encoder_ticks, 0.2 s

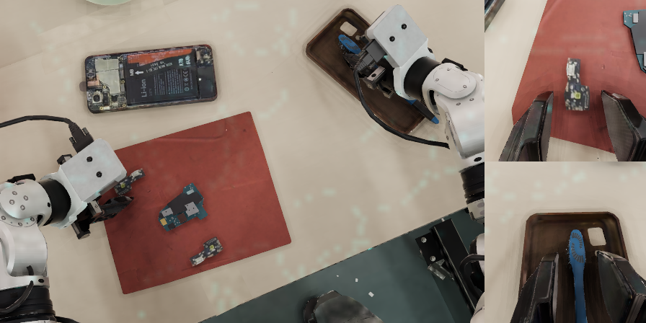R joints -37 -39 0 23 18 34 31, 397 -230 19, 76 34 -56, 39 -92 -2, 29. L joints -58 42 -30 34 -4 12 -73, 344 106 13, 9 -64 -76, -99 -15 1, 35. Camera 86 49 933, 24 -10 -97, -37 -93 0
1627,1607,2042,2312,2258,2436,2402,29,1393,2529,1706,2438,1999,2186,1221,35

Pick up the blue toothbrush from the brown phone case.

1627,1607,2043,2313,2258,2436,2402,0,1393,2528,1704,2441,1998,2184,1222,24
